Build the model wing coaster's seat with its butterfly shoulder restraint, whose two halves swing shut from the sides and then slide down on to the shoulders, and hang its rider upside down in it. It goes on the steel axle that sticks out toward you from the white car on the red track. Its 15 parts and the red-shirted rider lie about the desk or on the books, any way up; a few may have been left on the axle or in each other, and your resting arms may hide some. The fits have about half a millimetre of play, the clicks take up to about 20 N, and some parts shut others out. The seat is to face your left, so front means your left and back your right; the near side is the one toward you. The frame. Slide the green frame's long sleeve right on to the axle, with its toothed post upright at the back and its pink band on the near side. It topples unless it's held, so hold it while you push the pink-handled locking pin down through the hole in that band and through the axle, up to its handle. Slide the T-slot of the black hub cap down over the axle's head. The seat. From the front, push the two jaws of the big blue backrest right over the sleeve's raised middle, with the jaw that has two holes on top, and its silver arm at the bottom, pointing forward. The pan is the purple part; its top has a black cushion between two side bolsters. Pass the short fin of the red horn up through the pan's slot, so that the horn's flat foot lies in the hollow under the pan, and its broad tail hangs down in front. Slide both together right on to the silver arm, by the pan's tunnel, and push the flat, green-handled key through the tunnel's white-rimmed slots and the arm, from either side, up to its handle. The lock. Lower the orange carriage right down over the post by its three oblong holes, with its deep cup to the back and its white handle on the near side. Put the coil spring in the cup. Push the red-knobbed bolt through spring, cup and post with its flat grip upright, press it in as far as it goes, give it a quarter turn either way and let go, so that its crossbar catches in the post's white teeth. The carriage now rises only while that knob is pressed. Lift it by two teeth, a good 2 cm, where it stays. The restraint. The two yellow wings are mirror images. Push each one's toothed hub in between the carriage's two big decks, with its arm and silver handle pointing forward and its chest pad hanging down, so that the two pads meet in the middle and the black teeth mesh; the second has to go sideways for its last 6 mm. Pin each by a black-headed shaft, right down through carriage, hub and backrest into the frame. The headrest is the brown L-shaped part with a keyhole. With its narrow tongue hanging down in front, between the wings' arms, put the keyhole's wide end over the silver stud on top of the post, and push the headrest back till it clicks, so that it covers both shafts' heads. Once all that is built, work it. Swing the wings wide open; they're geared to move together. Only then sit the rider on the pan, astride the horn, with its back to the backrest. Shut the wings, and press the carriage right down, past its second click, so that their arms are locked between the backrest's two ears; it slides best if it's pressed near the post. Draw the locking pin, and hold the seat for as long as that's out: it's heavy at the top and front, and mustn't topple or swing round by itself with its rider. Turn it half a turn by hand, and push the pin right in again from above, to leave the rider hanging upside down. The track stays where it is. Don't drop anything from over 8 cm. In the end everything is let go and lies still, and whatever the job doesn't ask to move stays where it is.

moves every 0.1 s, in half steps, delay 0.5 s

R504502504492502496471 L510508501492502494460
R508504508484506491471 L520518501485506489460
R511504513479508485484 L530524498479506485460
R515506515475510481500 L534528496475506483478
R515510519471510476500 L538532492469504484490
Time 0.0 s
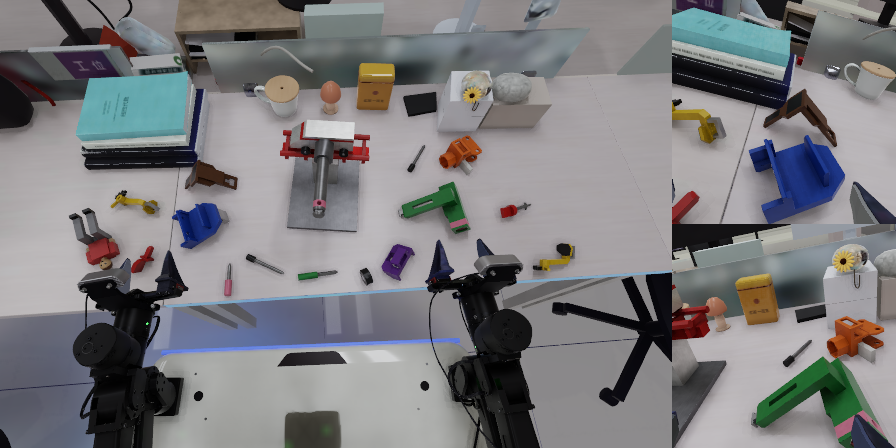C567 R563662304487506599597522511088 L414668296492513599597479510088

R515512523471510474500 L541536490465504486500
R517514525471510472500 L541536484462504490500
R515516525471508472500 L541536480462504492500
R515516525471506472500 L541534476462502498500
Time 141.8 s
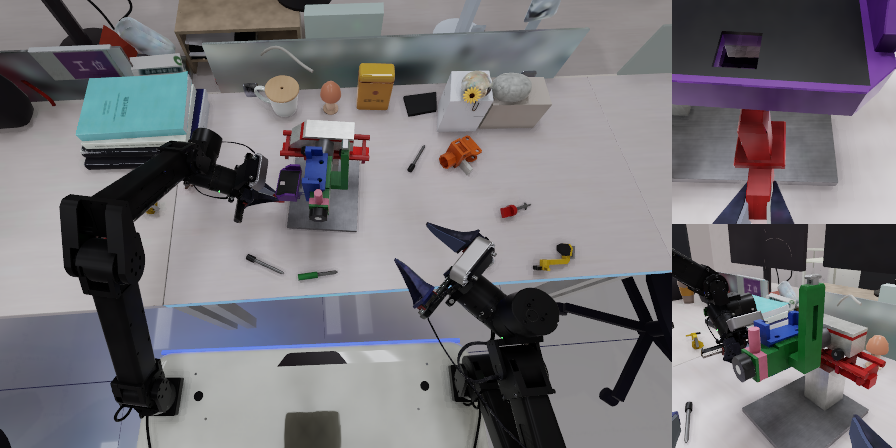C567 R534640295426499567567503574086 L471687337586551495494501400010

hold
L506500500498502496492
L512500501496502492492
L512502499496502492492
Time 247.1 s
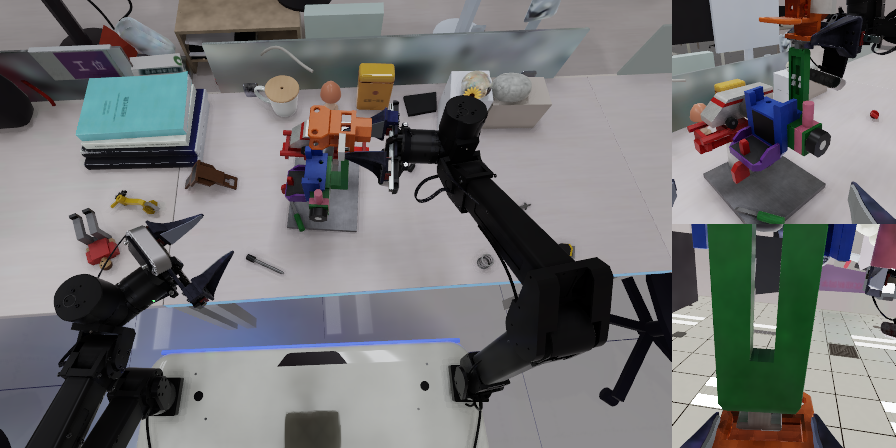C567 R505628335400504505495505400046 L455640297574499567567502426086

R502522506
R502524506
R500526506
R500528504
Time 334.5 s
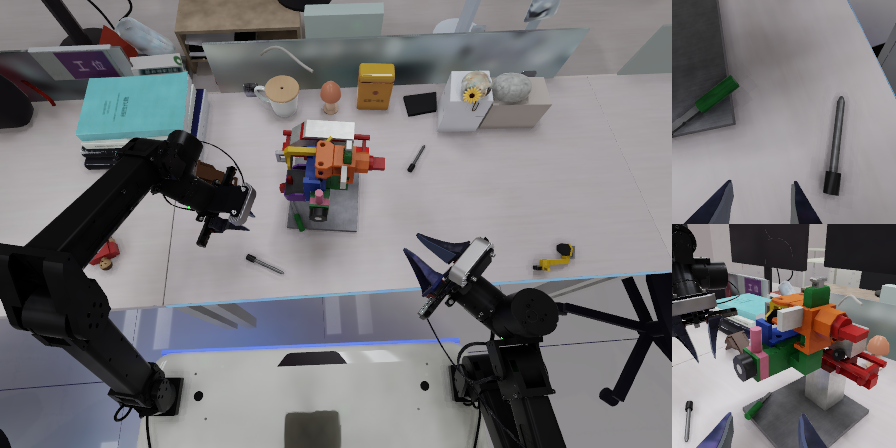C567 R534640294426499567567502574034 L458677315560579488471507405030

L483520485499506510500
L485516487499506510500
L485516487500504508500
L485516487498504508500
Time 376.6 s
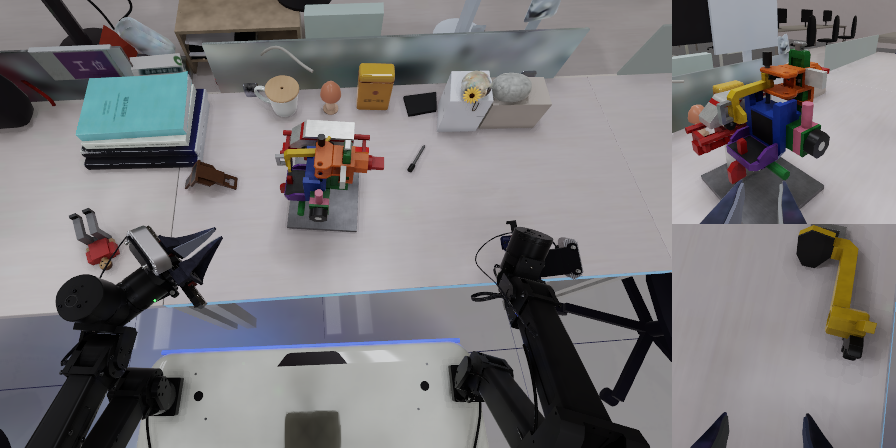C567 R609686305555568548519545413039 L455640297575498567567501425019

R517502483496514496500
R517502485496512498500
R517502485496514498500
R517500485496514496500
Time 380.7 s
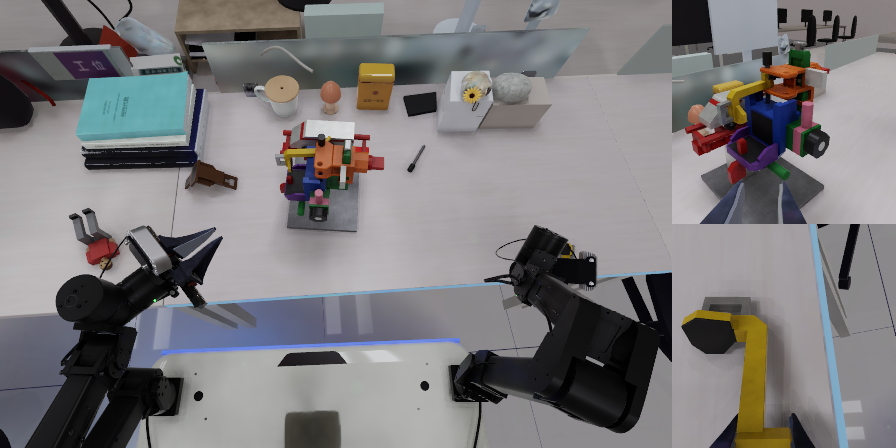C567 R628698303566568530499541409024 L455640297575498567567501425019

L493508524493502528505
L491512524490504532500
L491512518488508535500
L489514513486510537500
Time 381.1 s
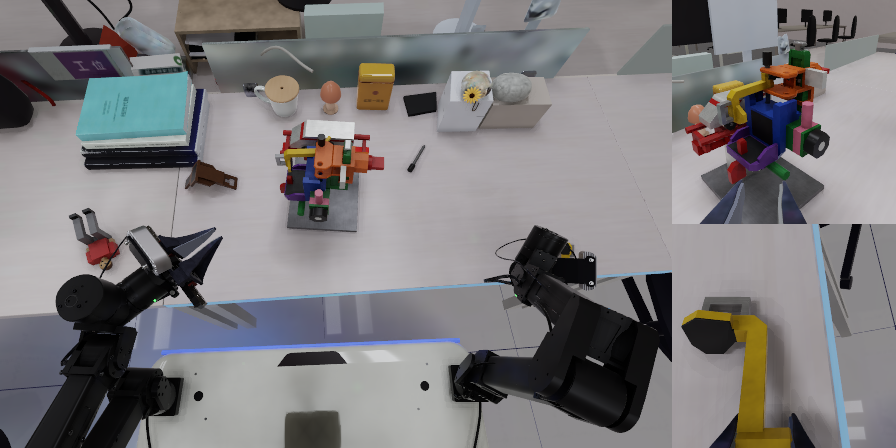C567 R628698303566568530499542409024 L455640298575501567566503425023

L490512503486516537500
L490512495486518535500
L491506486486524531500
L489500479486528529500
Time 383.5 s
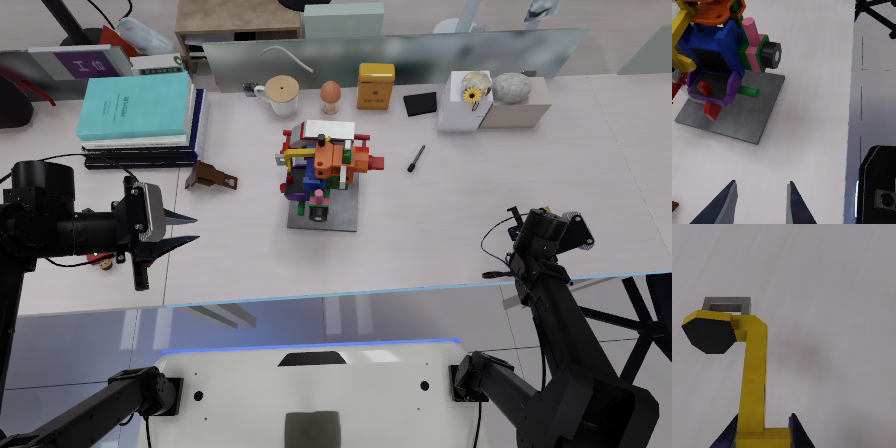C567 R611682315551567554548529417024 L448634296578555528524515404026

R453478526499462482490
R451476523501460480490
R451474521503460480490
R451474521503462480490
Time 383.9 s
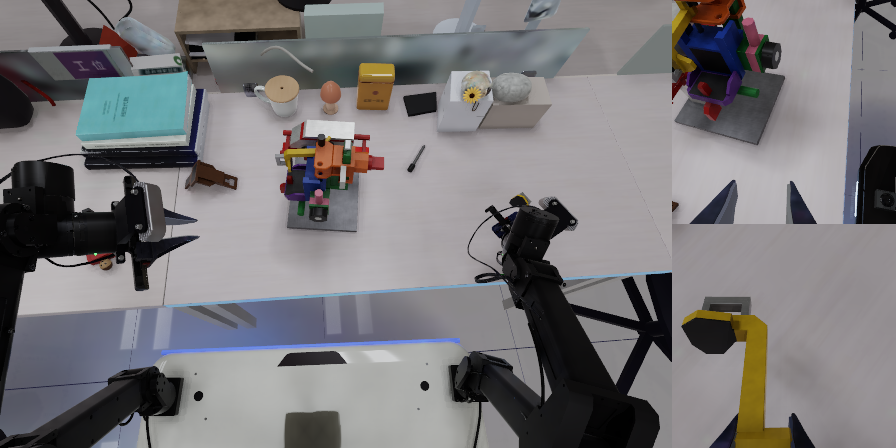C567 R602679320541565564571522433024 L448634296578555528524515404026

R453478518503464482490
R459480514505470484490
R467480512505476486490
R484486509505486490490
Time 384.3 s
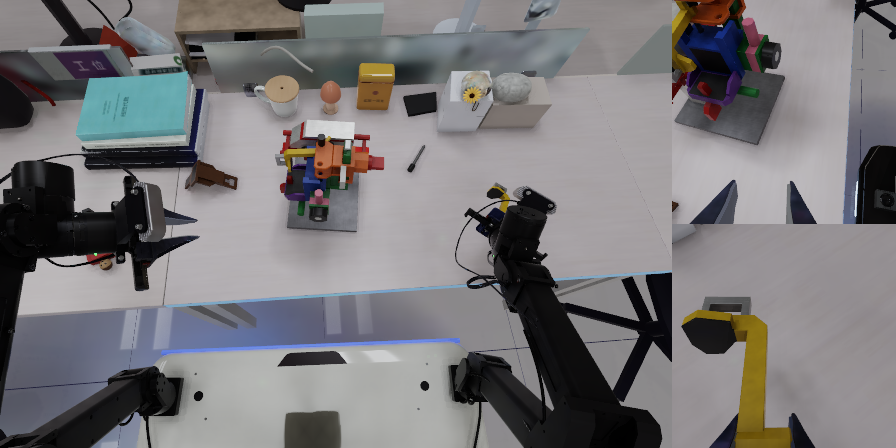C567 R592676324530562573588513454024 L448634296578555528524515404026

R488486507504488492490
R486484507504490494490
R482486507504488494490
R484486507504490494490
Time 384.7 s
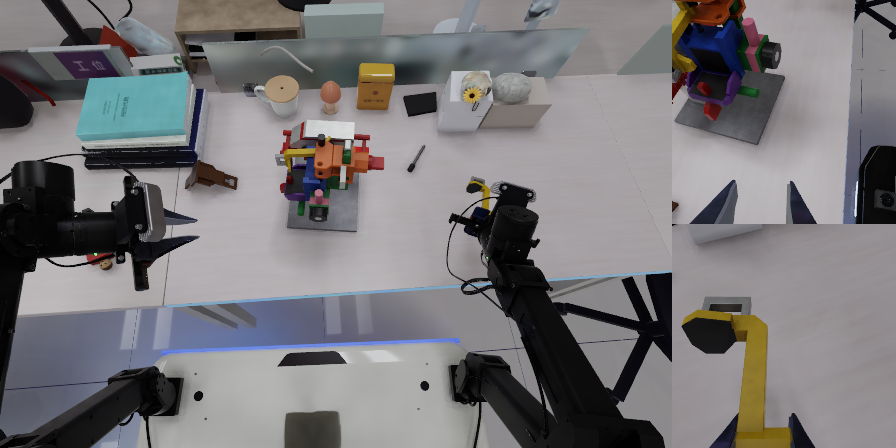C567 R584674326519559578596503474024 L448634296578555528524515404026

R486486507504490494490
R486486507504490494490
R488486507504492494490
R494488506504494496490
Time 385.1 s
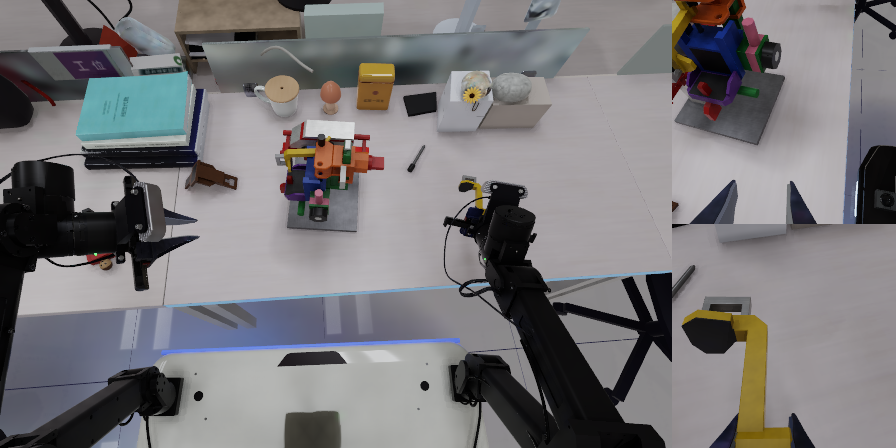C567 R581673326515558580598500481024 L448634296578555528524515404026

R498488506
R500490506
R502490506
R502490506
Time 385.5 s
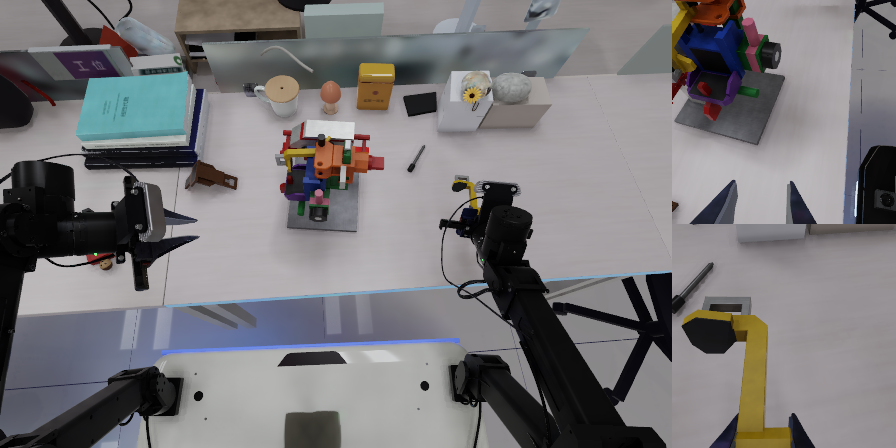C567 R578673327512558581599497487024 L448634296578555528524515404026

R502490506
R502492504
R502494502
R502494502
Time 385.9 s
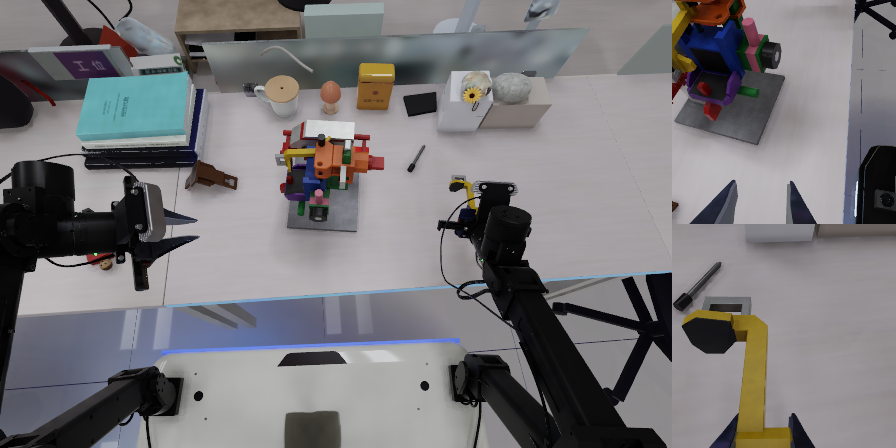C567 R578672327511557581599496489024 L448634296578555528524515404026

R502496502
hold
hold
hold
R480494501502488492490
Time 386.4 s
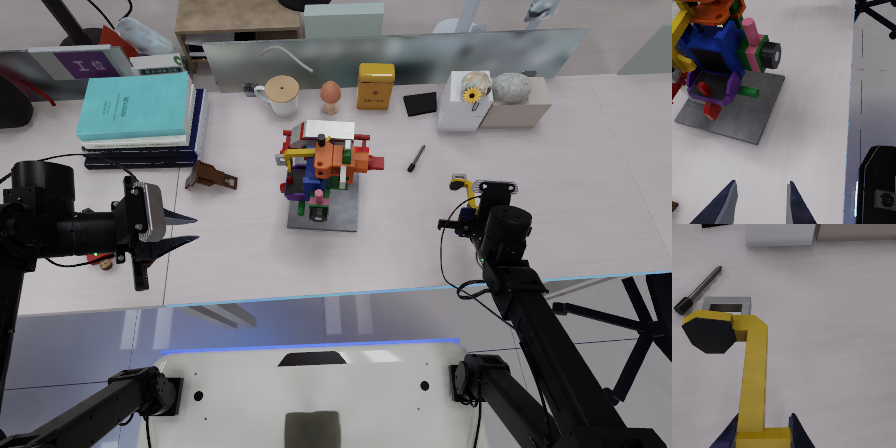C567 R578671327511556582599497489024 L448634296578555528524515404026

R458486502505472484490
R446482501507464480490
R442486499505462480490
R442488495505460478490
R442488495507460478490
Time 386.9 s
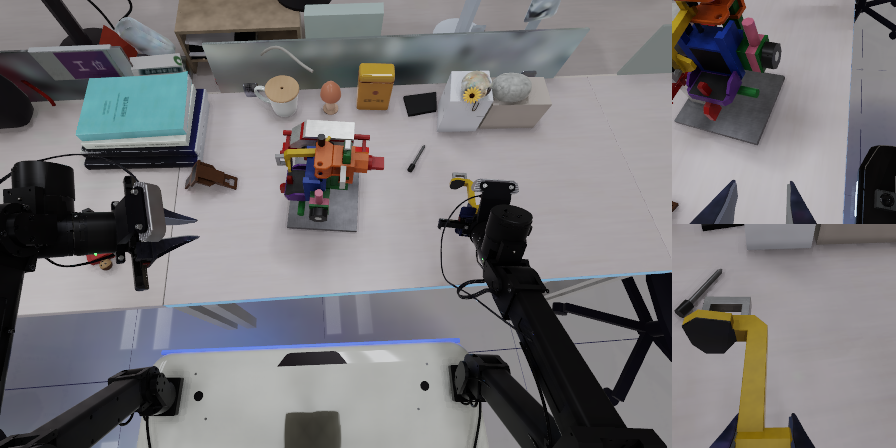C567 R577671327511556582599495490024 L448634296578555528524515404026

R442486493509460478490
R442488491509462478490
R443486487511462479490
R445486485511462479490
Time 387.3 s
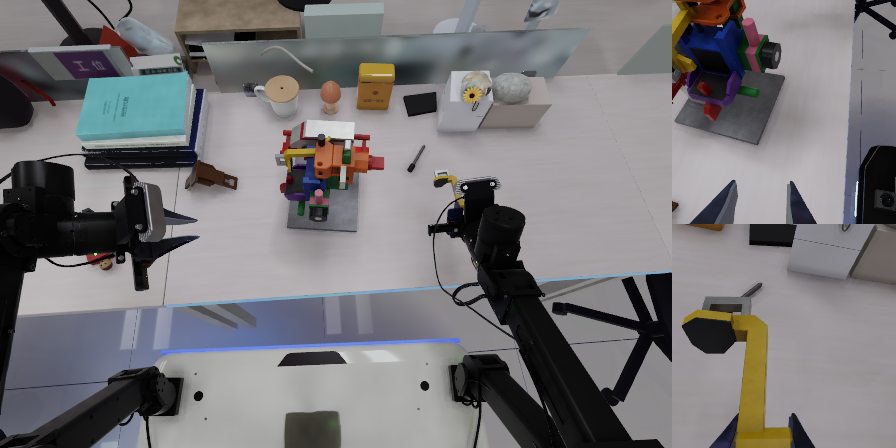C567 R567667328498551586598483512024 L448634296578555528524515404026

R445486485513462479490
R443486483513462479490
R443486481515462479490
R445486479515464479490
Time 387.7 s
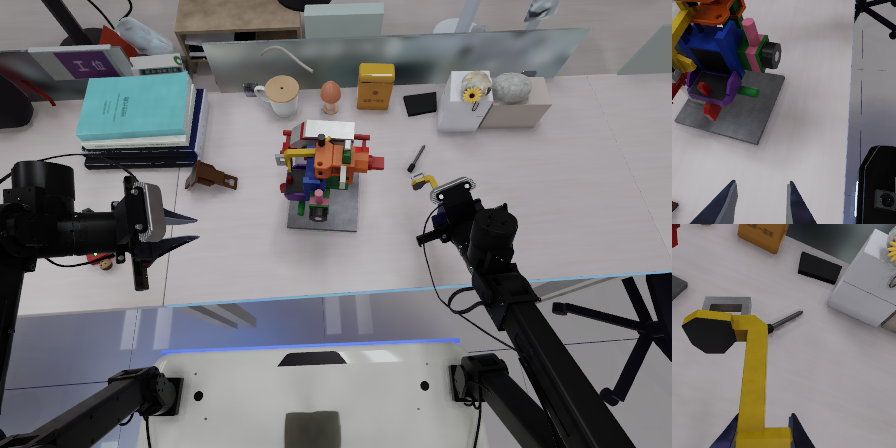C567 R557663327484546587589468533024 L448634296578555528524515404026

R447486477517464479490
R447486475517464479490
R447486473519464479490
R447486471519464481490
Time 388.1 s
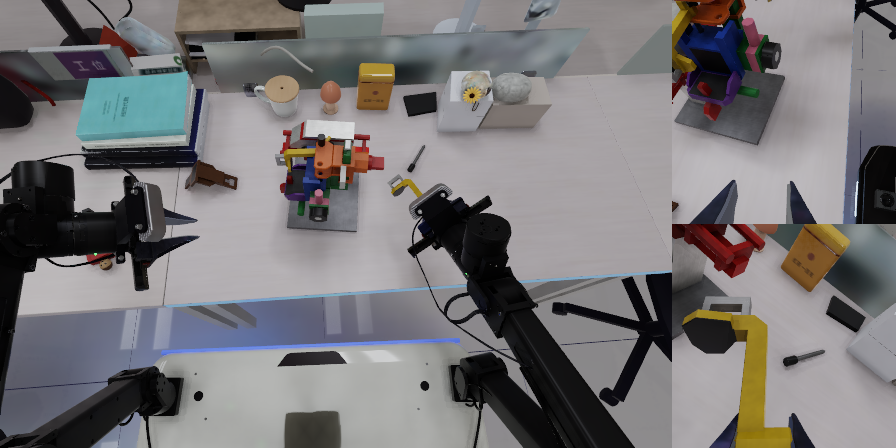C567 R546659324468541585572452550024 L448634296578555528524515404026

R450484469521464481490
R450486467521464481490
R452486465523466481490
R452486463523466481490
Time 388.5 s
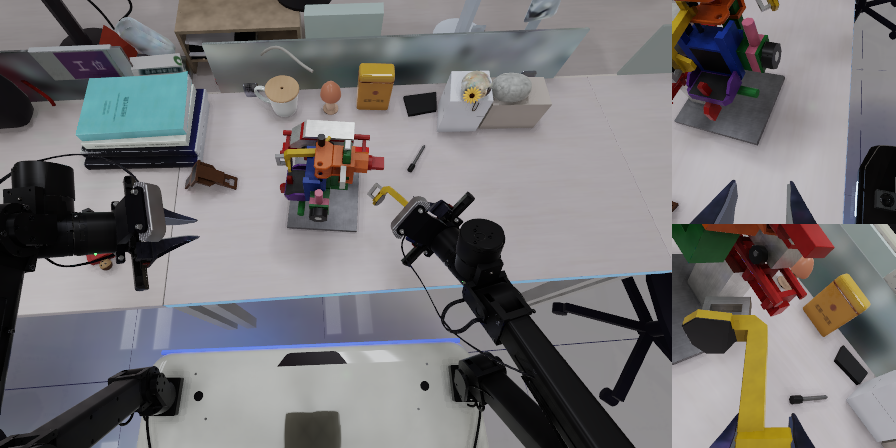C567 R537656320456536582555438557024 L448634296578555528524515404026

R454484464525466483490
R456484464525466483490
R450480467527468483490
R445478473527468485490
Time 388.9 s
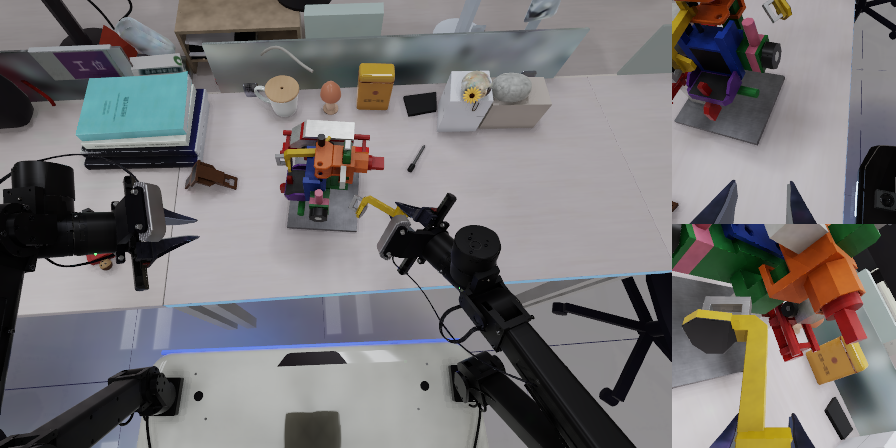C567 R528652315443531576535425556024 L448634296578555528524515404026

R437470487529468487490
R430464494529470487490
R452476496520480491490
R452478498518482493490
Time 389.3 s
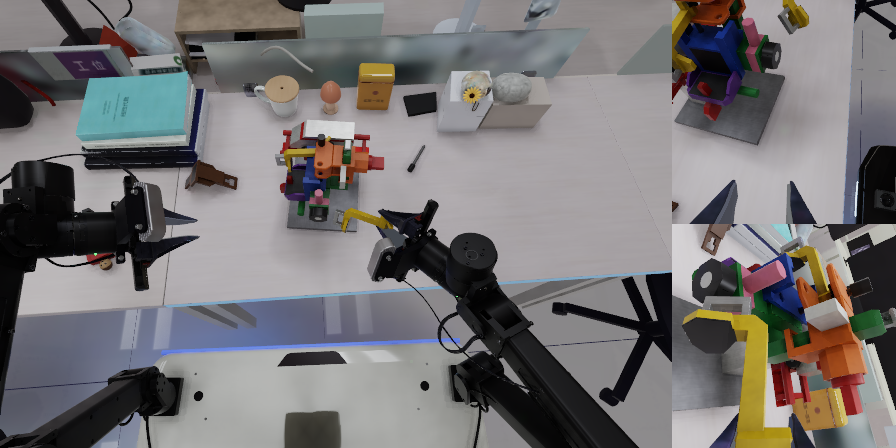C567 R520648308431526568515414548024 L448634296578555528524515404026

R438478501520478491490
R440478501520480493490
R438478497522480495490
R430480496522478493490
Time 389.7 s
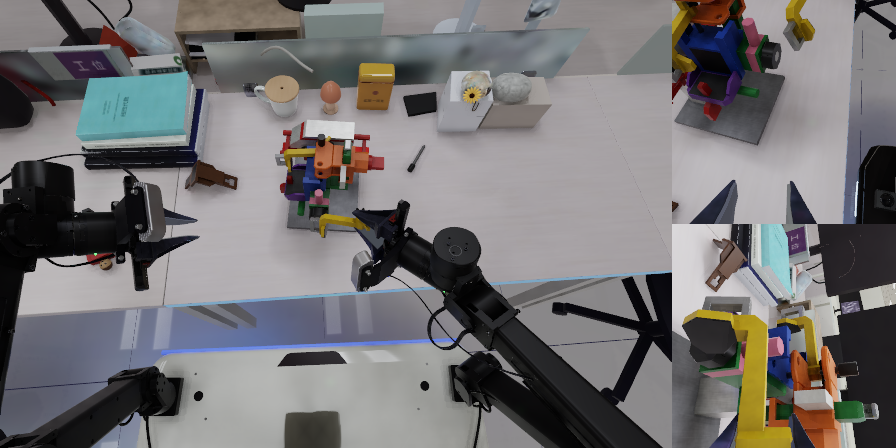C567 R509642307422521559501406535024 L448634296578555528524515404026

R438482495520480495490
R436484493522480495490
R428486490524480495490
R433486489522480497490
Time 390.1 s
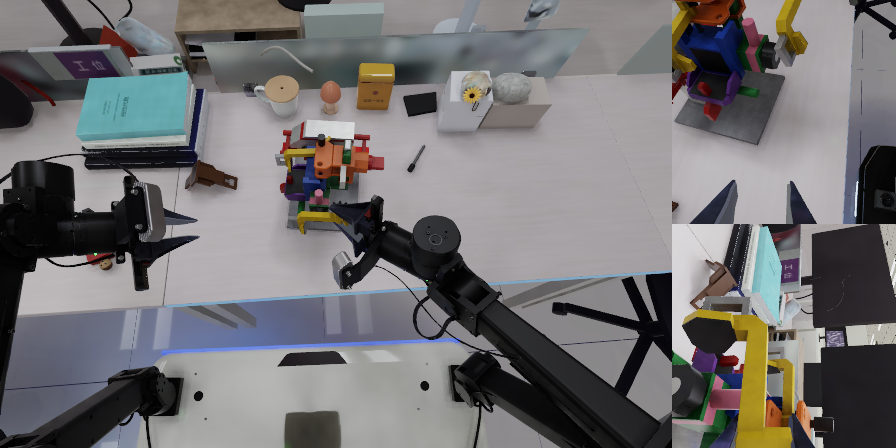C567 R498639308417519552493403523024 L448634296578555528524515404026

R433488485522482497490
R433490485522482497490
R441494485522484497490
R458496490516488499490
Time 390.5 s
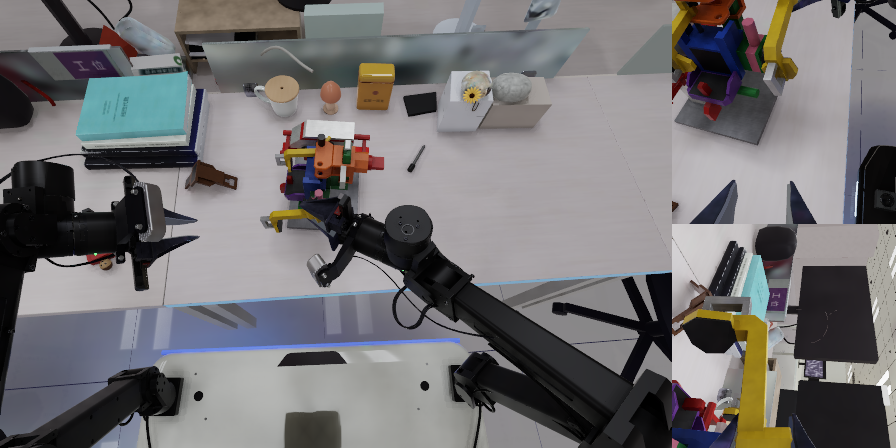C567 R485636308411515544487401508024 L448634296578555528524515404026

R467496488512490499490
R469498486510490501490
R471500486510490501490
R477500489508492500490
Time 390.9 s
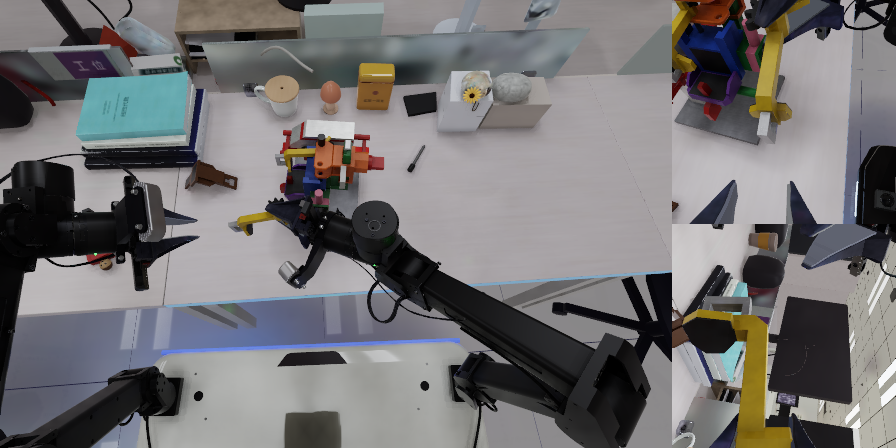C567 R473635306407512536485401494024 L448634296578555528524515404026

R481498489506494500490
R482498491506494500490
R482500491506494498490
R482500491506494498490
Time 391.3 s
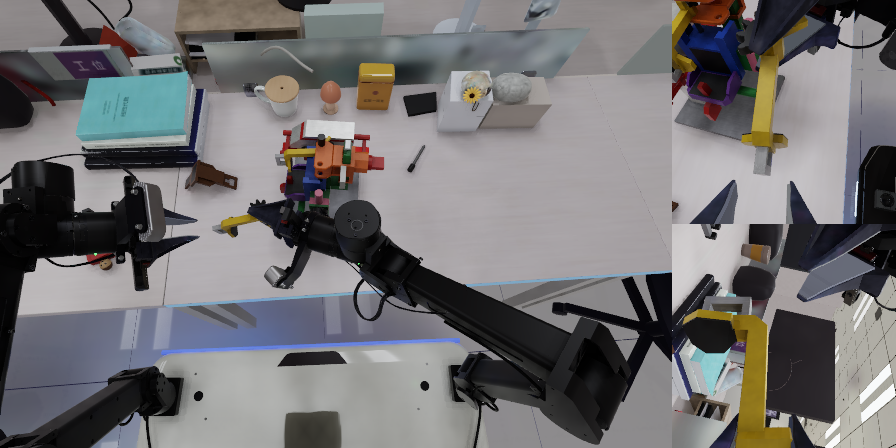C567 R466635304406510531485402486024 L448634296578555528524515404026

R484502491504494500490
R490504493
R494500494
R496498494
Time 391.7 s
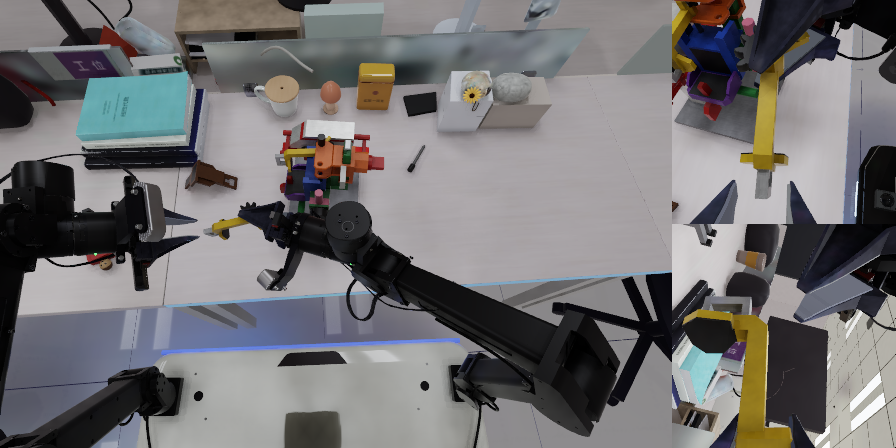C567 R464634303405509530485403482024 L448634296578555528524515404026

R498500496
R498500496
R498500496
R498502496
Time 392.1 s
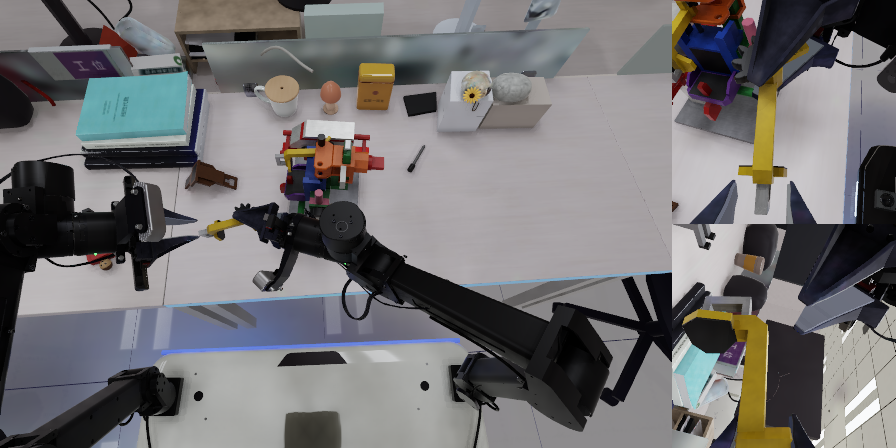C567 R462634303405508528486403480024 L448634296578555528524515404026

hold
hold
hold
hold
L514510505502502500500
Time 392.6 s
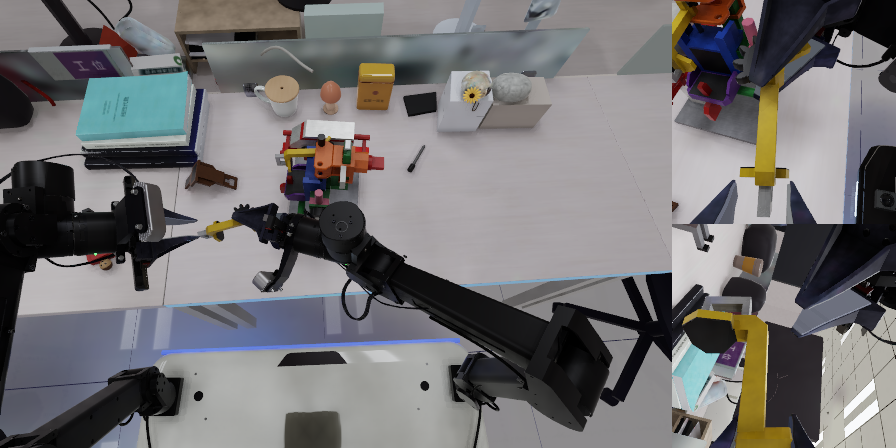C567 R462634302404508528486403480024 L448634296578555528524515404026

L526518509
L527520513502502498500
L521518513
L511514511
L508512508
L508512508
L510512509
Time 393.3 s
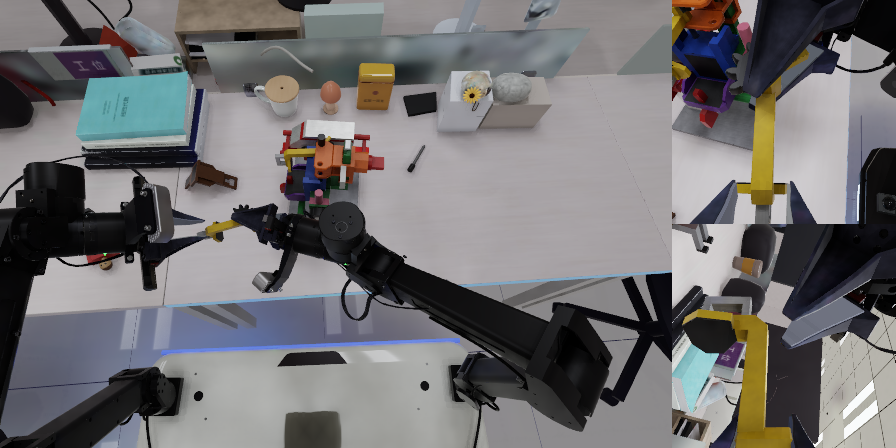C567 R462634302404508527486403480024 L452636297580554527522516404026

L508512508
L508514508
L508514508
L504510508502498502474
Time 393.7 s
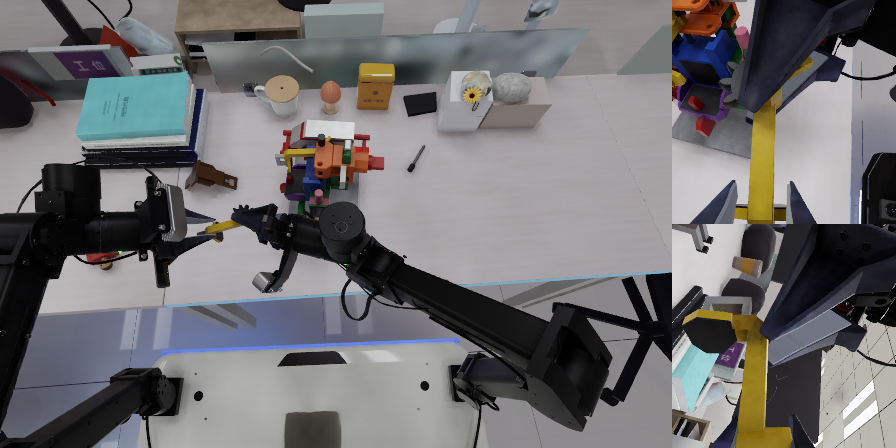C567 R462634302404508527486403480024 L455638298580553527521516404026

L500506506502498502474
L498504504502498502488
L498504502502498502490
L498504504500498502490
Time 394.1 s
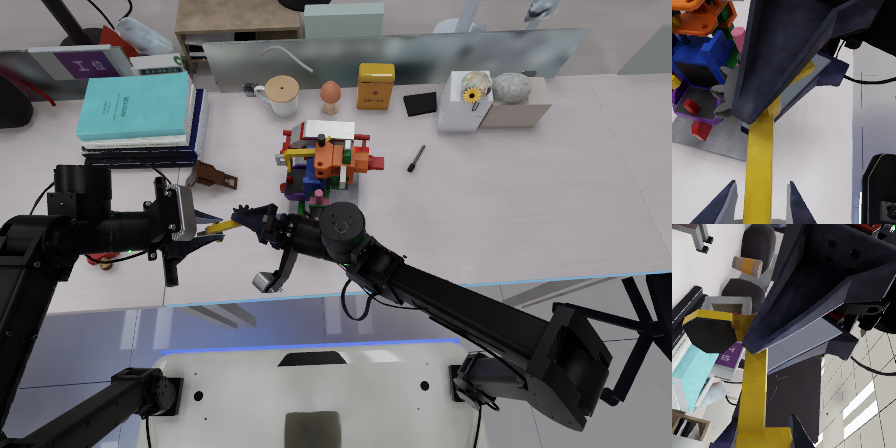C567 R462634302404508527486403480024 L457640299580553527521516404026

L498504504500498502490
L498502502
L498502504
L498502502
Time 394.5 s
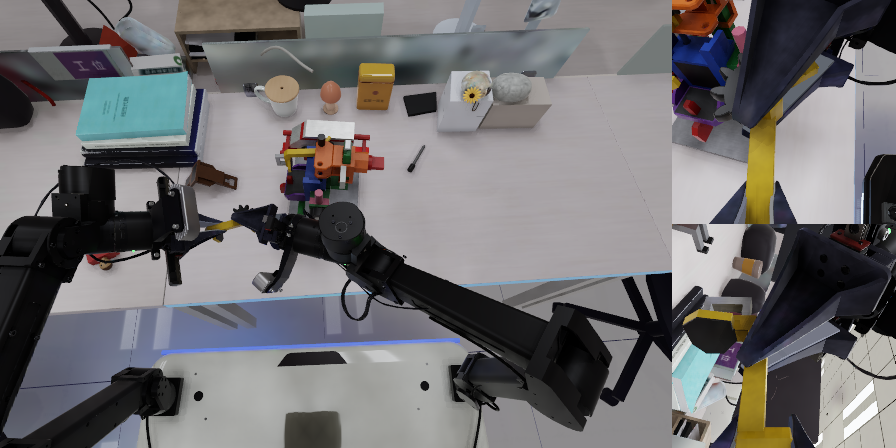C567 R461634302404508527486403480024 L457640299580553527522517404012

hold
L498502502
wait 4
R500498500500500500514
R500498500500500500512
R500500500500500500509
L506496496
L506494496
L504494496
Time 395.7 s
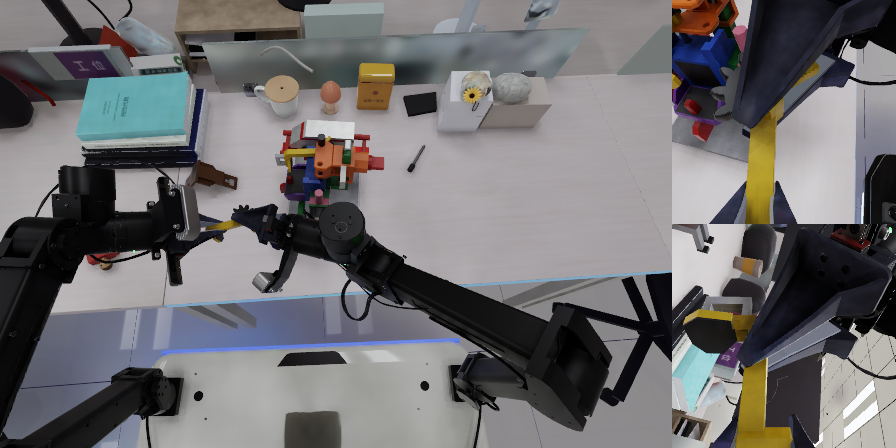C567 R462634302404508527486403480025 L457640299580554528522517404012

L504496496
L502498498
hold
hold
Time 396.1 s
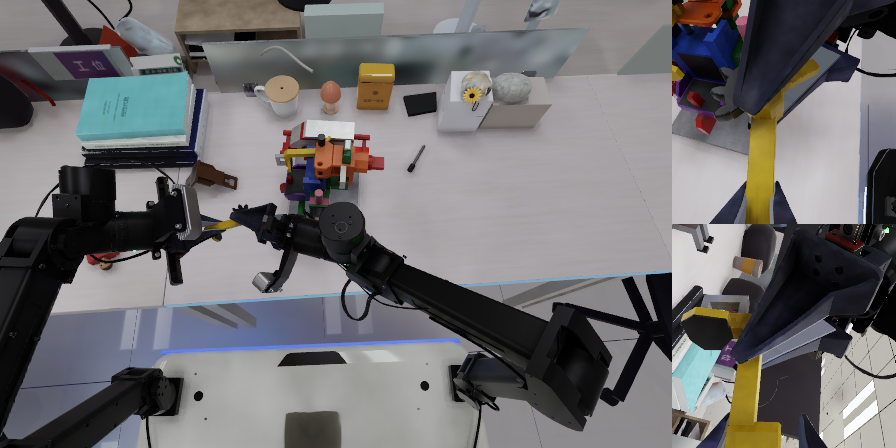C567 R462634302404508527486403480034 L457641300578555529523518404012

hold
hold
R526498491 L507492524496504504490
R551496485 L512484549493510510490
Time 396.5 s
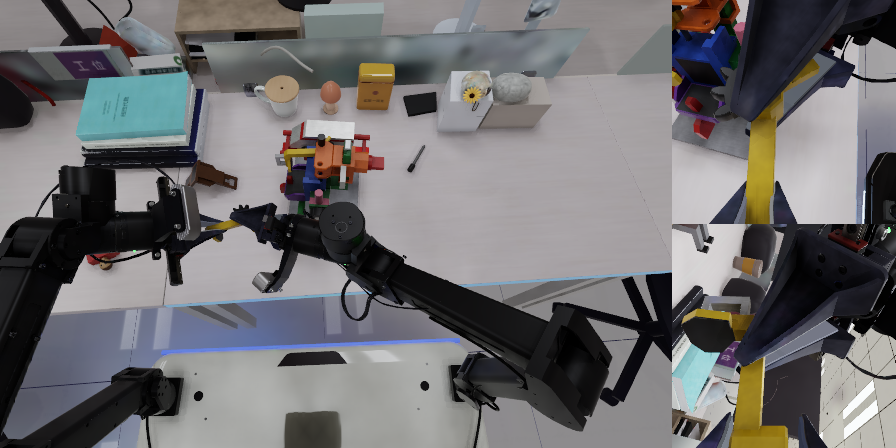C567 R462634302404508527486403480034 L457640300579554528522517404012

R567494483496500500500 L515488565491514514490
R573498488492502500500 L515498567489514515490
R563502489490502499500 L513504555489512513490
R550504497484504503500 L515514553491514514490
R542504506478506505500 L517522557491516516490
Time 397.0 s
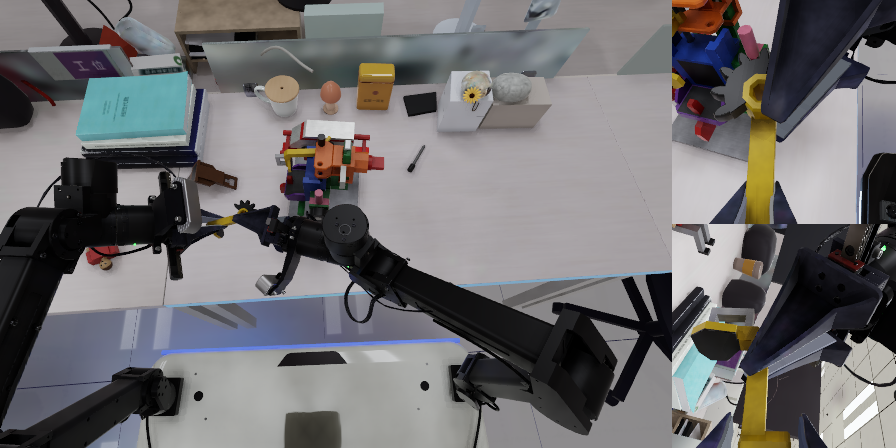C567 R465633299404507526487403480034 L459638305580556524520514403012

R540502508474508507500 L519528559489518517490
R542500508472508509500 L526536547489518515490
R546502508467510510500 L532544538489518513490
R536504506474508509500 L525536525491512512490
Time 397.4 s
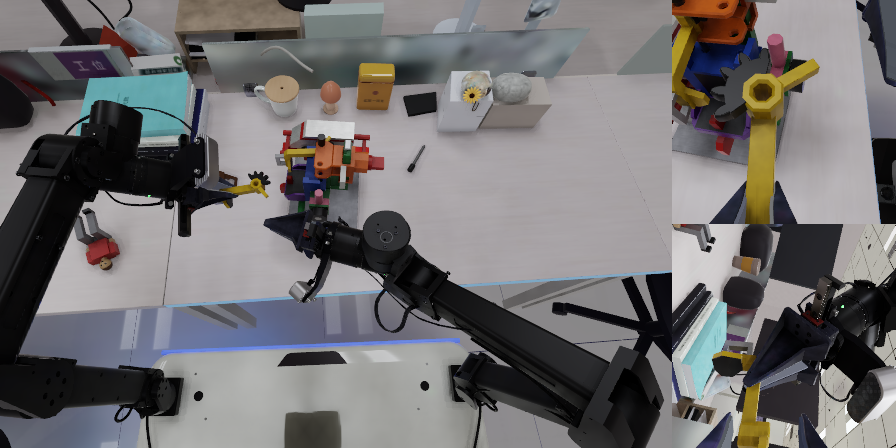C567 R478632298404507528489402485034 L462638317577562513509509401012

R538504506472508509500 L532520510496506508490
R546506506465508510500 L544506500498504506490
R552506505461510514500 L532500500
R550508503459510516500 L510504501
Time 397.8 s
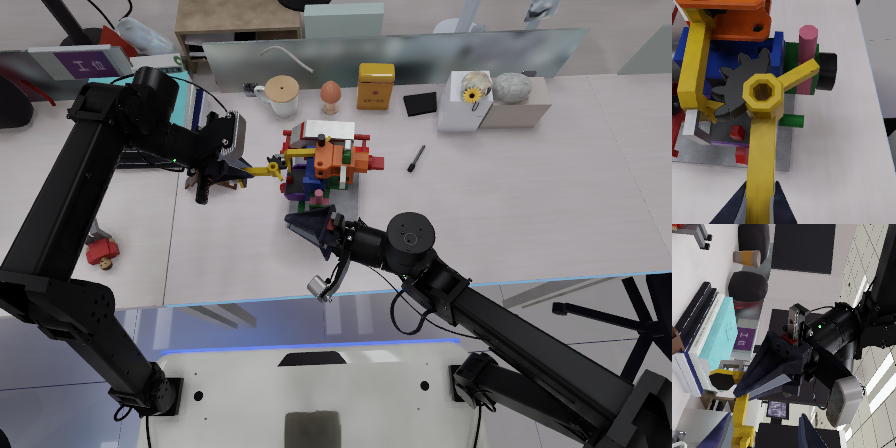C567 R487630300406505533495400503034 L469646329573568498496501400012

R548508502459510516500 L494502502
R548508500461510516500 L492502504
R548512498461510518500 L494502502
R546514498459510518500 L494502502
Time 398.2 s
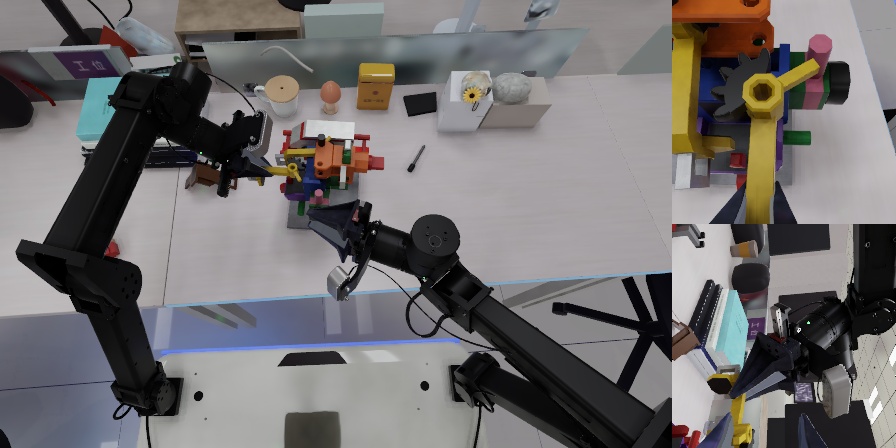C567 R494629300407504537503402520034 L476647329572569493491500400012

R544514498459510518500 L496500500
R544514496461510518500
R542518494461510520500
R540518494461510520500
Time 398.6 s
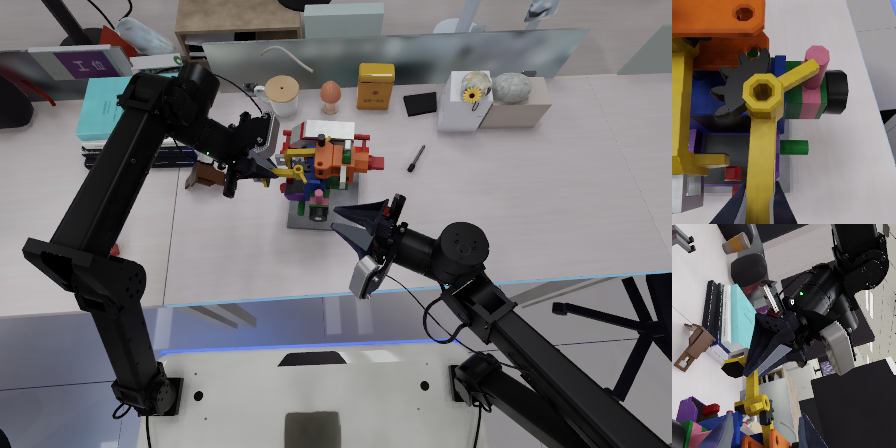C567 R504629300410503543517410541034 L476647330571570494492500400012

R538518494461510522500
R538520494463510522500
R536522494463510522500
R536520494463510522500
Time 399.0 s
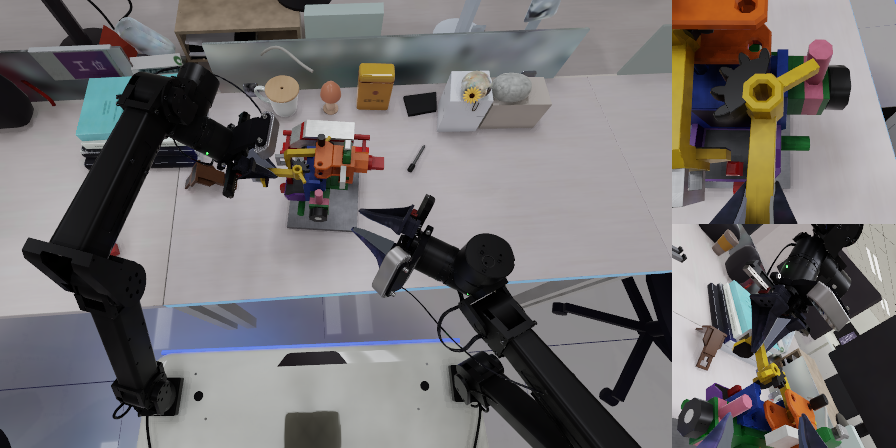C567 R514630299413501549533427560034 L476648330570571494492499400012

R534522494463510524500
R532524492463510524500
R530526492463508524500
R528524493465508524500
